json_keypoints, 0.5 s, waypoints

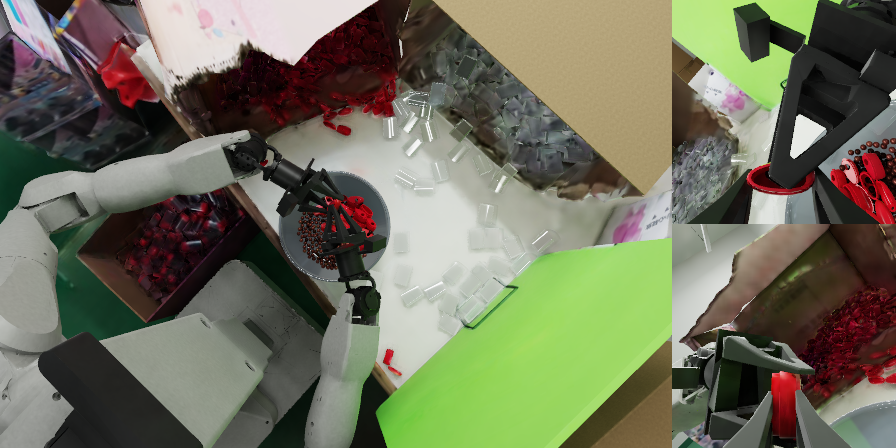R 481 34 232, 52 84 14, 69 -32 -65, 14. L 489 45 227, 22 -95 -21, -76 -3 -65, 40. Camera 385 -68 1225, 7 8 -99, 68 -74 -1
{"right": {"points": [418.0, -67.0, 215.5, 469.0, 39.3, 243.5, 492.6, 28.3, 221.5]}, "left": {"points": [462.6, 159.4, 252.1, 466.0, 44.0, 207.9, 511.4, 45.9, 246.8]}}

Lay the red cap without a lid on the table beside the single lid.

{"right": {"points": [418.0, -67.0, 215.4, 464.7, 41.3, 247.4, 496.8, 26.4, 217.3]}, "left": {"points": [462.6, 159.3, 252.1, 468.9, 44.0, 210.5, 508.3, 45.6, 244.2]}}
